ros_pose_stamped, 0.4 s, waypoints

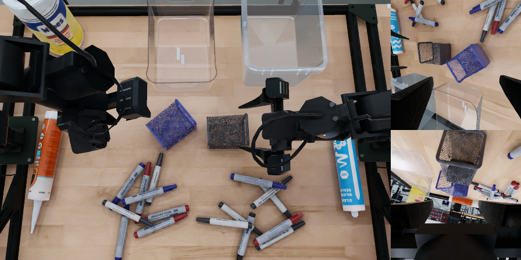R -1 -99 142, 12 81 -57, -98 -1 -21, 80. L 7 133 209, -4 -50 -87, -4 87 -50, 80. Camera -147 8 773, 22 0 -98, -1 -100 0
right_pose: {position: {x: -0.0008, y: -0.0986, z: 0.1422}, orientation: {x: -0.663, y: 0.590, z: 0.253, w: 0.386}}
right_gripper: {position: 0.0798}
left_pose: {position: {x: 0.0068, y: 0.1330, z: 0.2093}, orientation: {x: 0.012, y: -0.966, z: 0.258, w: 0.025}}
left_gripper: {position: 0.0798}

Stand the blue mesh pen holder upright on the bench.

right_pose: {position: {x: 0.0012, y: -0.0757, z: 0.1009}, orientation: {x: -0.690, y: 0.591, z: 0.203, w: 0.364}}
left_pose: {position: {x: 0.0159, y: 0.0835, z: 0.1513}, orientation: {x: -0.309, y: -0.950, z: 0.035, w: 0.034}}
